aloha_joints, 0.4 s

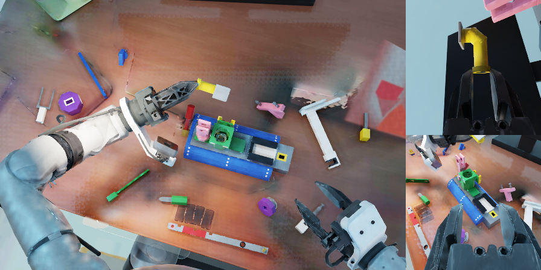R joints 7 -30 -29 -44 23 51 68, 222 -135 182, 54 77 -34, 82 -57 0, 39. L joints -63 61 -106 15 27 6 60, 357 93 147, 63 -75 17, 40 13 -91, 18. Camera 97 3 961, 22 6 -97, 26 -96 0
[-1.099, 1.067, -1.845, 0.263, 0.473, 0.098, 1.043, 0.22, 0.130, -0.527, -0.505, -0.775, 0.402, 0.888, 1.193, 0.47]

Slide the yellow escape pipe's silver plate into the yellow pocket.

[-1.279, 0.874, -1.955, 0.733, 0.822, -0.008, 1.241, 0.00, 0.130, -0.527, -0.505, -0.775, 0.402, 0.888, 1.193, 0.48]
